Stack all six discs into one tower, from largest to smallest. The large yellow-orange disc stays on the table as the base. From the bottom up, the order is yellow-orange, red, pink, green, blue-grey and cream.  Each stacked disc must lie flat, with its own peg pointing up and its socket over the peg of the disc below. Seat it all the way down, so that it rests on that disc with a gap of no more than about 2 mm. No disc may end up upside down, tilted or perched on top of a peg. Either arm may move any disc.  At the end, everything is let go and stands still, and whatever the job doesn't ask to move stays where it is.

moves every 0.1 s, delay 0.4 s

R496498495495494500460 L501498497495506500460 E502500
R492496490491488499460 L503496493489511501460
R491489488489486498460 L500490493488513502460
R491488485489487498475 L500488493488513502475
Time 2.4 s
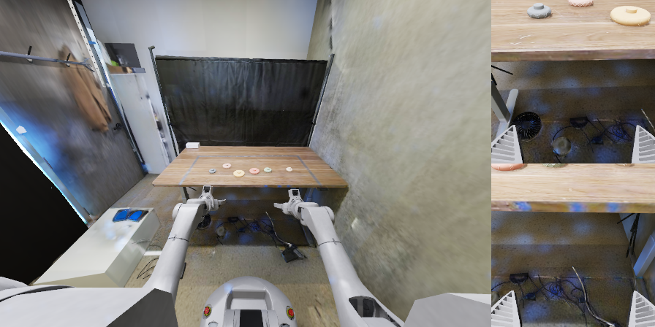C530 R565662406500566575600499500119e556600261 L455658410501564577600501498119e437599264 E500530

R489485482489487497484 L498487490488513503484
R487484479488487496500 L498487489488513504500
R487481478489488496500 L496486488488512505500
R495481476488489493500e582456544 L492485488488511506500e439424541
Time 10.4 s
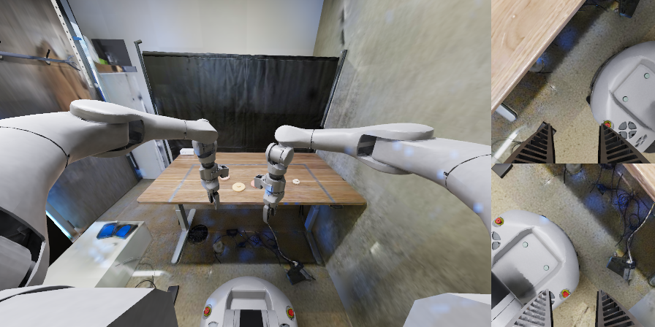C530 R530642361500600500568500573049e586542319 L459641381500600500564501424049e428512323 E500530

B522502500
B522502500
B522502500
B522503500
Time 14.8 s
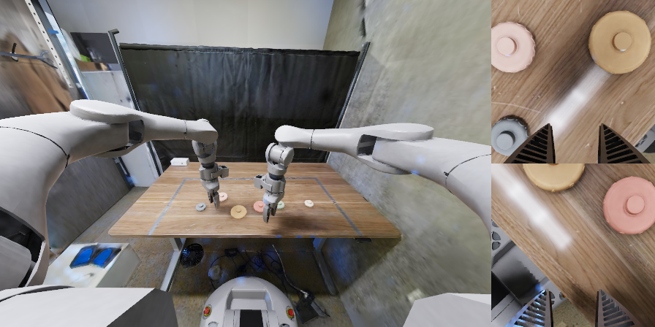C530 R531642364500600500567500574049e587542323 L460641383500600500565501424049e429512324 E500530

B522502500
B522503500
B522503500
B522503500
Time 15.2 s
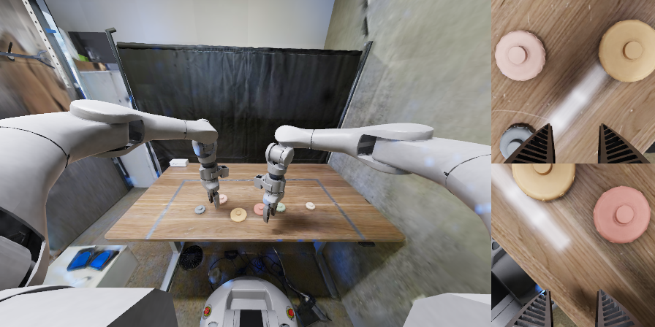C530 R530640364500600500568500574049e586540323 L459640384500600500565501424049e428511325 E500530

B522502500
B522502500
B521502500
B521502500
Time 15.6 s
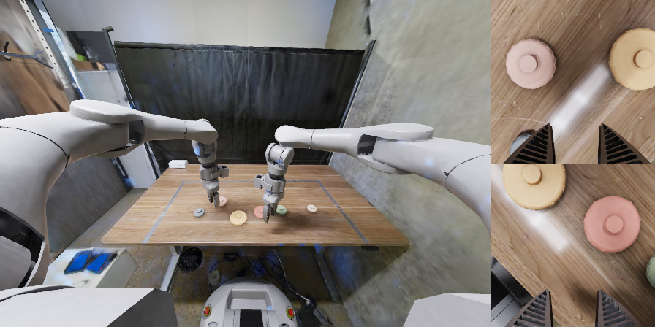C531 R526640363500600500567500574049e583541322 L455640382500600500566501424049e425511323 E500530

B521502500
B522502500
B522502500
B522503500
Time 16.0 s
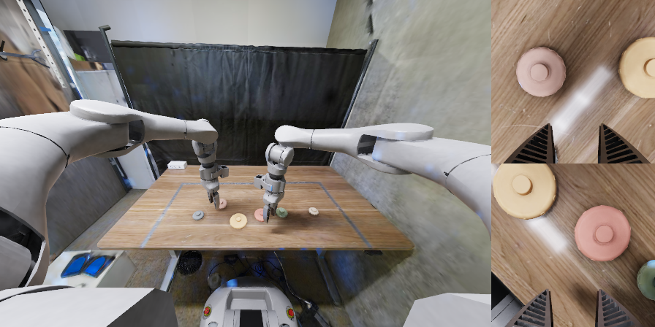C529 R531642362500600500568500574049e587543321 L460642382500600500565501424049e429513323 E500530

B522503500
B522503500
B522502500
B522502500
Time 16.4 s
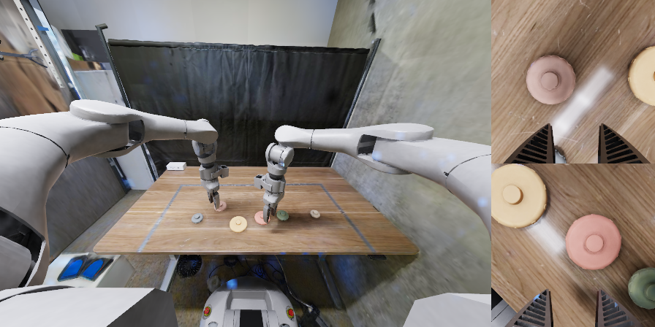C529 R528642362500600500568500573049e584542321 L458641382500600500565501424049e426512324 E500530

B522502500
B522502500
B522502500
B522502500
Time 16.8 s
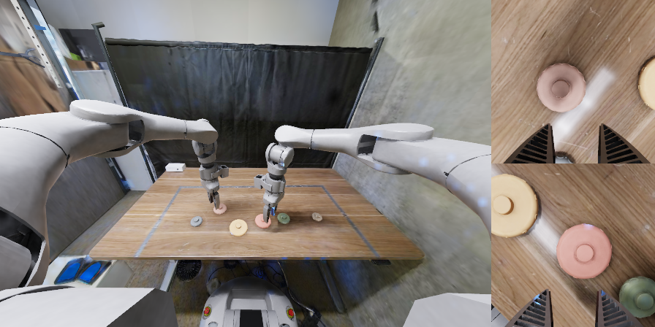C530 R527642363500600500568500574049e583542321 L456641383500600500565501424049e425512324 E500530

B517502500
B512502500
B507502500
hold
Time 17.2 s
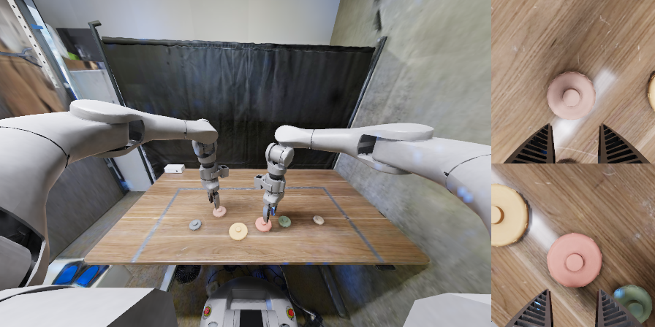C530 R532638362500600500568500574049e588538320 L461637382500600500565501424049e430508323 E500530

hold
hold
hold
R498504501 L502505501
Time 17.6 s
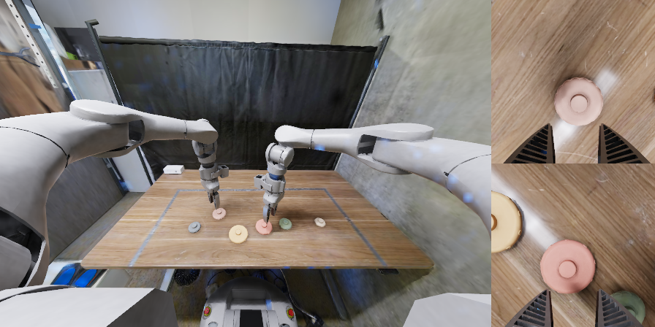C530 R531639360500600500568500574049e588540319 L461639380500600500565501424049e430510321 E500530

R496508501 L504509501
R492513500 L507514502
R490516501e490496504 L508516503e520503506
R490519501499499500500e489494504 L509518504e523503506
R490512507 L509512510
R493508504 L507509505
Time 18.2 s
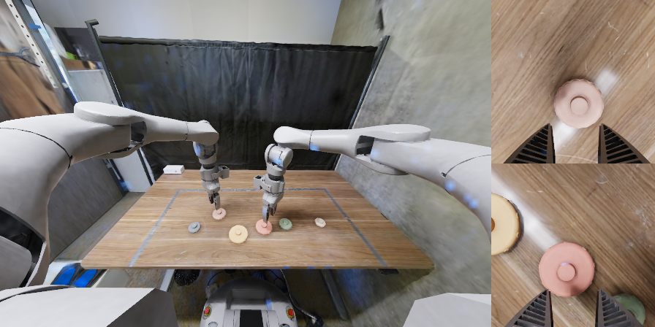C530 R530642361500600501568499574049e586540319 L462641380500600500565500424049e432511322 E500530

R497510500 L503511500
R499512499e497491502 L501511501e512505503
R499512498e498487503 L501511500499500501500e513504503
R495502506 L503506504
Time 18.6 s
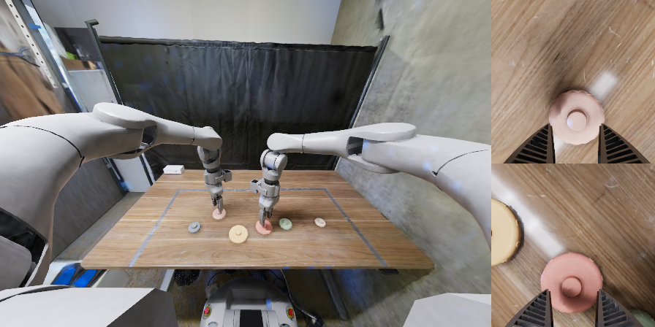C530 R527647362500600500567500574049e583539320 L465647381500600500565500424049e438513323 E500530

R496503502 L503506501
R499505500 L501506499
R500506500e498490502 L501506500
R501507499e497489502 L501506501
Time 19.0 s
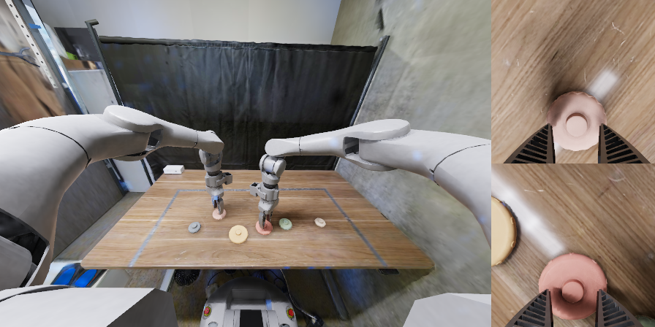C530 R527651361500600500567500574049e582538321 L465651381499600500565501424049e441514324 E500530

R496501504 L501506500e507500501
R497502501 L501505500e507498501
R499502499 L502499504
Re499495501 L501499502
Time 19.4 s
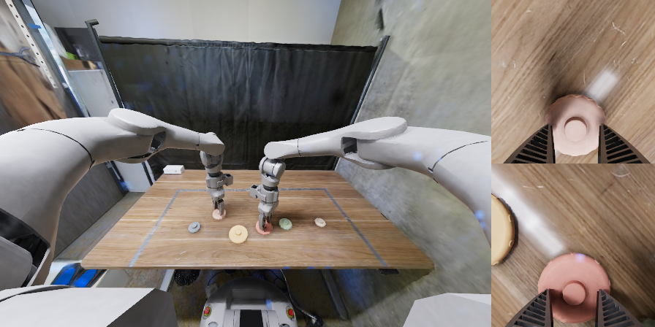C530 R527654361501600500567500574049e581536321 L466653381499600500565500424049e442516324 E500530

R500502499e499495501
R497498501
hold
hold
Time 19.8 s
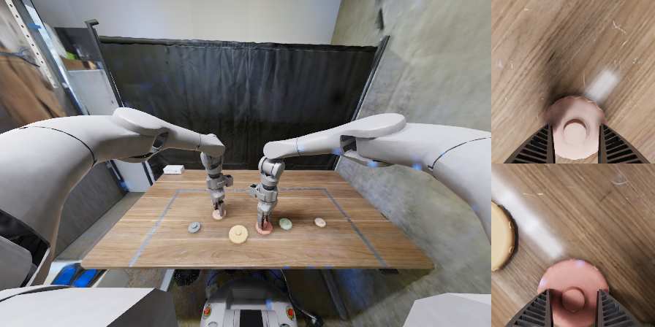C530 R527655361501600500567500574049e581535321 L466654381499600500565500424049e444516325 E500530

R501501498
hold
hold
hold
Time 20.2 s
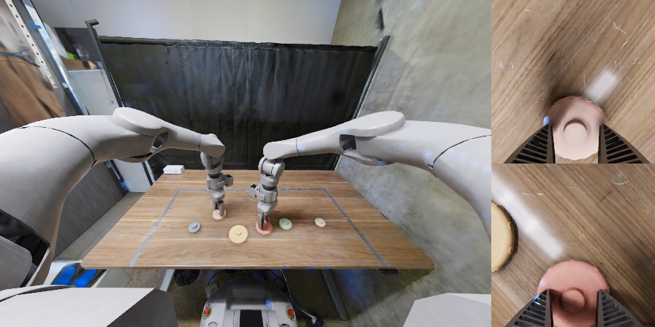C530 R526654361500600500567500574049e580534321 L466654381499600500565500424049e444515325 E500530

hold
hold
hold
R500500501500500500469 L500500500500500500469
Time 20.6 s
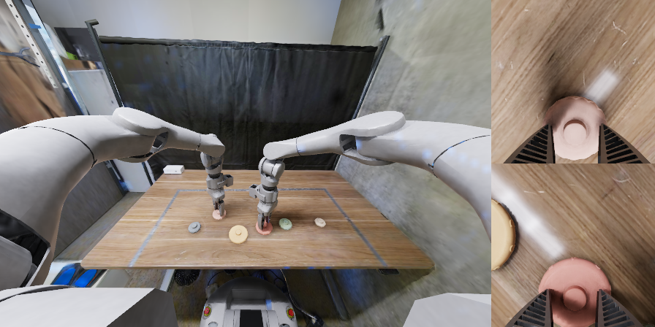C530 R526654361500600500567500574049e581534321 L466654381499600500565500424049e444515325 E500530

R500500501500500500469 L500500500500500500469
R500500500500500500486 L500500500500500500486
R500500500500500500494 L500500500500500500495
R500500500500500500494 L500500500500500500495
R500500500500500500494 L500500500500500500495
R500494500500500500504 L500498500500500500505
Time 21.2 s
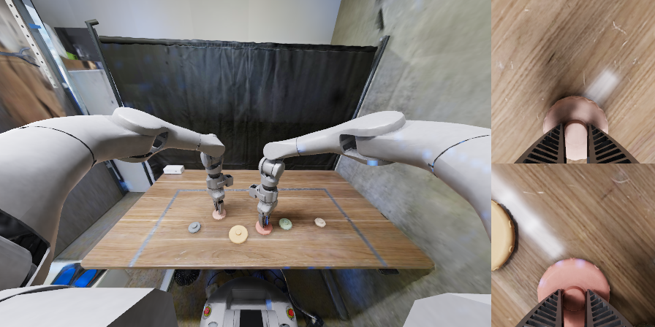C530 R526654361500600500567500574024e581534321 L466654381499600500565500424024e444515325 E500530

R500488500 L500495500
R498480500 L500492500
R496474499 L499491500
R483478495e489479504 L499489500
R472485491e480482504 L499488499
R476491497 L500491499
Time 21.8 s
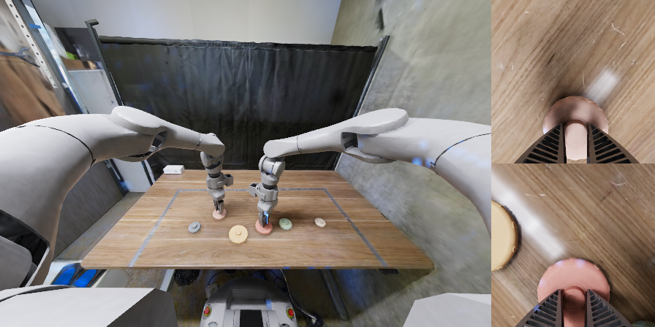C530 R526650361500600500567500574024e580531322 L466652381499600500565500424024e443514324 E500530

R477497497 L500491499e504490499
R471501492 L500489499e504488499
R467502490 L501487503
R470503490 L499490501
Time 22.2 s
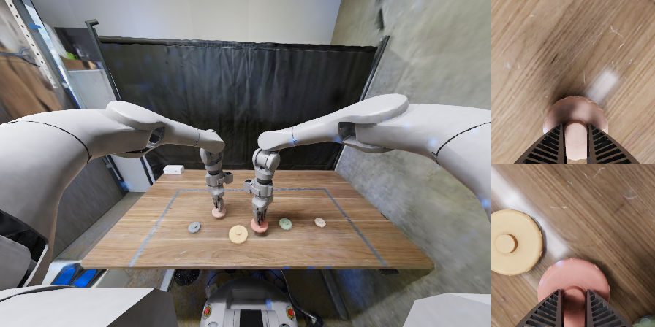C530 R518644358500600500567500574024e575526323 L465649382499600500565501424024e443511324 E500530

R474503491 L495492499
R478503492 L494493499
R482503494 L495495500
R488502496e489497500 L496497499
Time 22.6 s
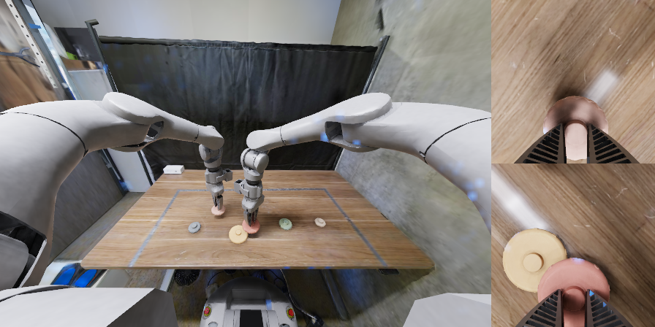C530 R507644355500600500567500574024e568526323 L465645382499600500565501424024e443508323 E500530

R490502496e490496500 L495499499e504495499
R490499498 L494499499e504495500
R490500498 L500497503
R493500499 L500498501
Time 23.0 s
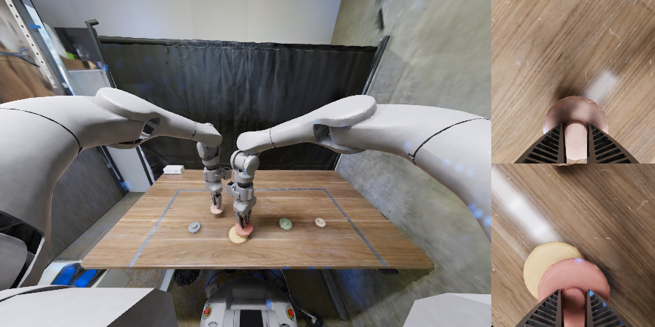C530 R500645352501600500567500574024e562526323 L464643382500600500565500424024e442506323 E500530

R494501499
R495501499 L498500500
R495501498 L497500500
R495502497 L497500500
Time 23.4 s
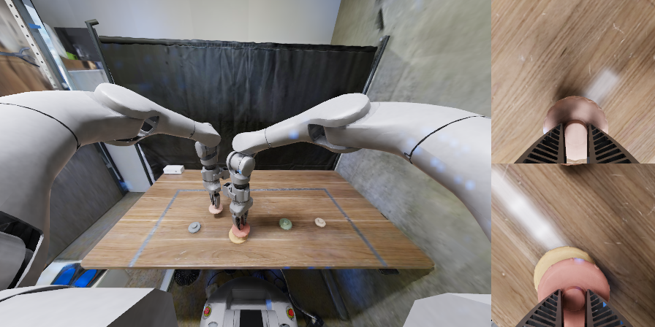C530 R497644352500600500567500574024e559526323 L462643381499600500565500424024e442505323 E500530

R495502497 L498500500
R497502498
R498502499e497497500
R499501499e498497500
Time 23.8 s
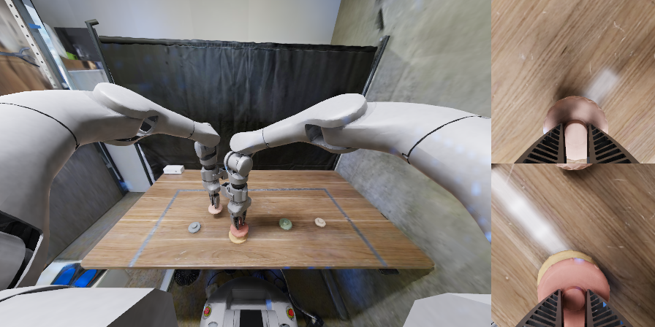C530 R495644352500600500567499574024e558526323 L461643381499600500565500424024e442505323 E500530

R498499500
hold
hold
hold
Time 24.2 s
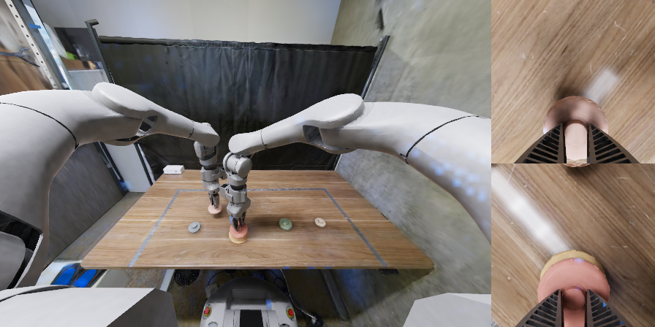C530 R494645351501600500567499574024e557526323 L461643381499600500565500424024e442505322 E500530

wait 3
R500501501
R500503501
R501504501
R501505500
R501505501
R501506501
R501506501
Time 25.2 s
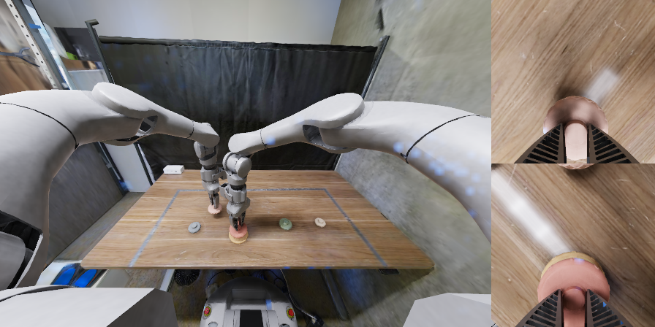C530 R494645351500600500567500574024e556526323 L461643381499600500565500424024e442505322 E500530

R501506500
R501507500
R502507501
R502507501
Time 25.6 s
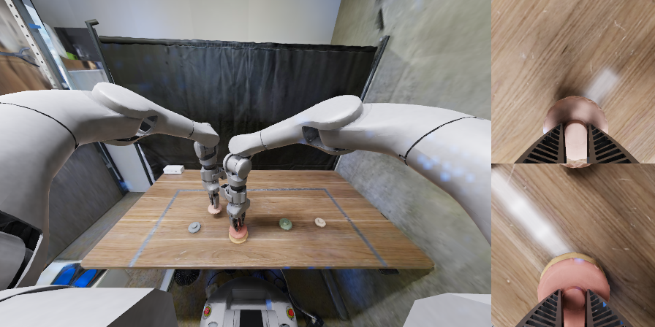C530 R494647351500600500567500574024e556527323 L461643381499600500565500424024e442505322 E500530

R502507500
R502506500
R502504500
R502503500
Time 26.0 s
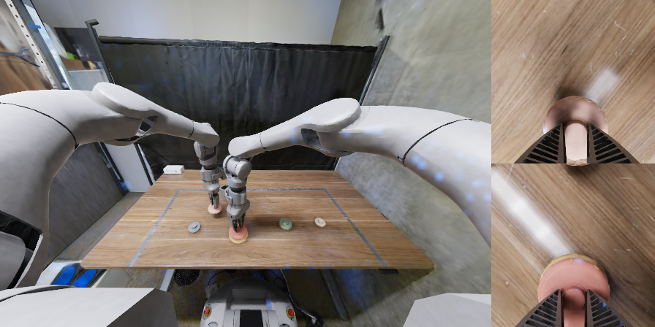C530 R494648351500600500567500574024e556528323 L461643381499600500565500424024e442505322 E500530

R502502501
R502502501
R502502500
R501502500
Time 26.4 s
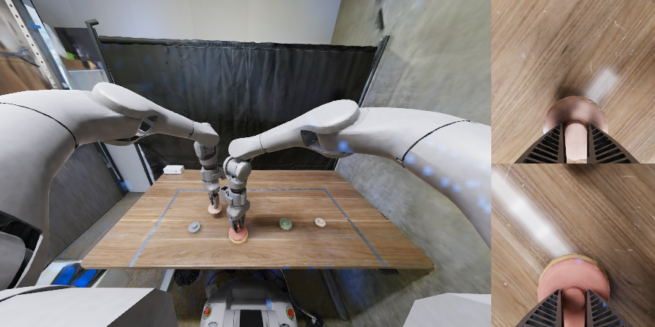C530 R494649351500600500567500574024e556528323 L461643381499600500565500424024e442505322 E500530

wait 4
R501500500500500500526
R501500500500500500526
R500500500500500500517
hold
